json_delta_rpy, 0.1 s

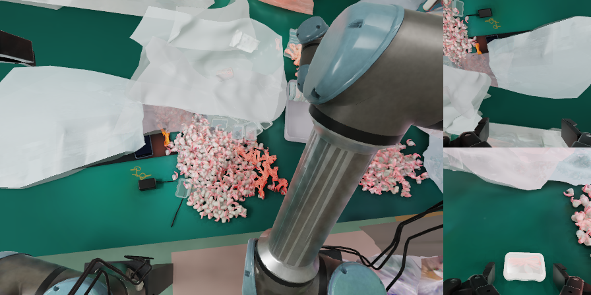R 547 -473 21, -21 -67 -71, -96 29 0, 75. L 373 313 432, 48 1 -88, -1 100 1, 88. Camera 90 11 771, 36 -5 -93, -5 -100 4

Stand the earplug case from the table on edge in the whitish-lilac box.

{"right": {"grip": 0.80}}
